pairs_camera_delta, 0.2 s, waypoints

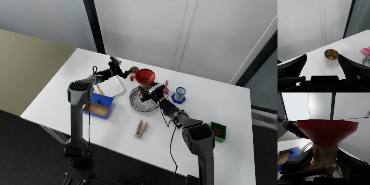R 38 -43 943, -60 -66 45, 80 -49 34, 64. L -94 -175 1117, 65 -38 66, 70 63 -32, 98. Camera 928, -1 -58 -82

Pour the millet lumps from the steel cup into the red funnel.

R: position x=+0 y=+0 z=+0 rotation rx=-0.2 ry=-0.2 rz=+0.2 grip=-12 | L: position x=+0 y=+17 z=+16 rotation rx=+0.2 ry=+1.4 rz=+0.4 grip=+1
